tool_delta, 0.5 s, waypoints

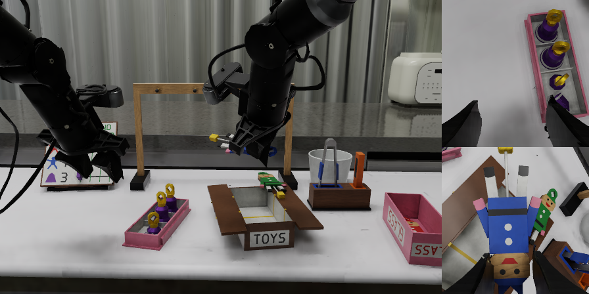R 63 166 651, -2 80 60, 60 -47 65, 30. L -194 206 632, 21 85 49, 92 -1 -39, 50. Camera 323, 0 25 97, 100 0 0

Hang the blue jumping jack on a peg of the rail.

R541532497477502426489 L500500500500500500501
